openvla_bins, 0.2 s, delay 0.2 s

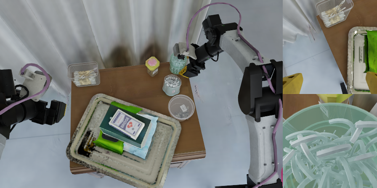R 154 -109 926, -66 35 67, -7 -91 41, 56. L -281 27 701, 16 -12 98, 96 25 -13, 86. Camera 847, -2 -41 -91

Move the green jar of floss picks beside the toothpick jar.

128 128 128 128 128 128 138 128 128 128 128 128 128 234
